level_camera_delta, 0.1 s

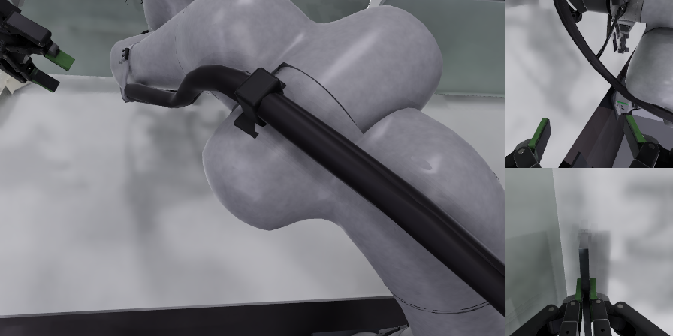R -92 680 657, -2 96 29, 7 29 -95, 11. L -262 509 476, 81 57 -15, 54 -82 -19, 90. Camera 742, 12 84 53, 99 -14 0

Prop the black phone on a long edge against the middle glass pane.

R500500500500500500492 L500500500500500500501
